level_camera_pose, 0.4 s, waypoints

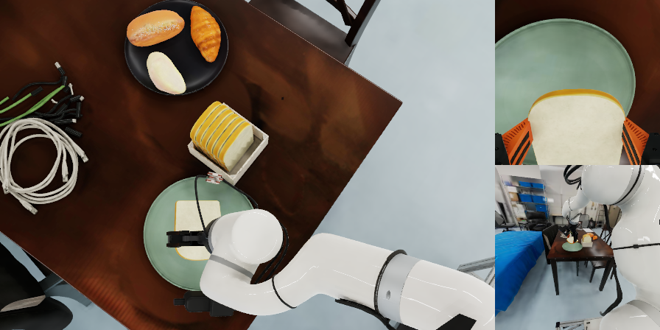R -108 1331 174, -31 94 11, -95 -31 -6, 97. Camera 1429, 0 97 25, 100 0 0
R473833293469594511405469494097

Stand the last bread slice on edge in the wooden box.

R472826297451585520420448529095
